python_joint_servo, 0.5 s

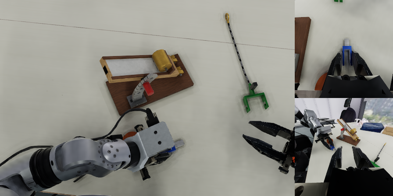R joints -22 -87 64 14 87 -48 66, 229 -194 112, 39 91 -17, 92 -39 0, 25. L joints -31 30 -47 -33 -47 64 11, 200 -44 11, 32 -63 -71, -88 -47 2, 21. Camera 59 -22 681, 35 4 -94, 12 -99 0
right.servo_j([-0.386, -1.515, 1.116, 0.240, 1.517, -0.836, 1.158])
right.gripper.move(0.025)
left.servo_j([-0.536, 0.519, -0.822, -0.573, -0.823, 1.112, 0.199])
left.gripper.move(0.021)

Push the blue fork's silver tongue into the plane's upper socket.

left.servo_j([-0.564, 0.441, -0.641, -0.681, -1.000, 1.358, 0.318])
left.gripper.move(0.011)
